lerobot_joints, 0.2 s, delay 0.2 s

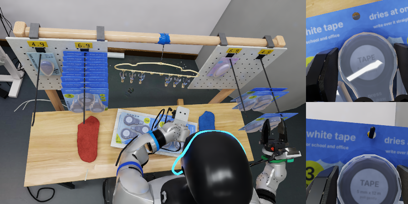R joints 17 -32 -31 -1 61 -34 43, 215 -339 336, 85 9 51, 5 -100 8, 46. L joints -58 2 -54 24 -85 37 64, 289 -77 75, 51 -15 -84, -28 -96 0, 47. Camera -5 194 939, 41 -19 -89, -4 -98 19
{"right_j1.pos": 16.8, "right_j2.pos": -32.5, "right_j3.pos": -31.3, "right_j4.pos": -1.4, "right_j5.pos": 61.0, "right_j6.pos": -33.6, "right_j7.pos": 42.6, "right_grip.pos": 58, "left_j1.pos": -58.0, "left_j2.pos": 2.4, "left_j3.pos": -54.0, "left_j4.pos": 23.8, "left_j5.pos": -85.3, "left_j6.pos": 36.7, "left_j7.pos": 63.9, "left_grip.pos": 58}

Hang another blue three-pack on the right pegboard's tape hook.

{"right_j1.pos": 9.3, "right_j2.pos": -33.9, "right_j3.pos": -28.8, "right_j4.pos": 3.3, "right_j5.pos": 57.6, "right_j6.pos": -32.9, "right_j7.pos": 40.5, "right_grip.pos": 35, "left_j1.pos": -58.4, "left_j2.pos": 3.0, "left_j3.pos": -53.4, "left_j4.pos": 22.2, "left_j5.pos": -86.2, "left_j6.pos": 38.4, "left_j7.pos": 64.6, "left_grip.pos": 80}
